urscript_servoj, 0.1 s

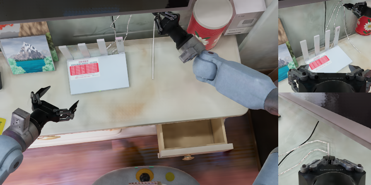R joints 10 51 -76 75 29 29 35, 696 -45 590, 76 63 17, 40 -65 65, 3. L joints 134 -15 -85 -136 -74 25 -5, 401 237 558, 68 -39 -62, -50 -87 0, 103. Camera 122 14 1558, 26 -1 -97, -5 -100 0
servoj([0.1756, 0.8954, -1.3266, 1.3139, 0.5004, 0.5129, 0.6103]) # right
rq_move(248) # right
servoj([2.3411, -0.2680, -1.4900, -2.3727, -1.2898, 0.4357, -0.0848]) # left
rq_move(1) # left

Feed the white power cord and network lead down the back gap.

servoj([0.1744, 0.8985, -1.3247, 1.3143, 0.4986, 0.5164, 0.6117]) # right
rq_move(255) # right
rq_move(0) # left
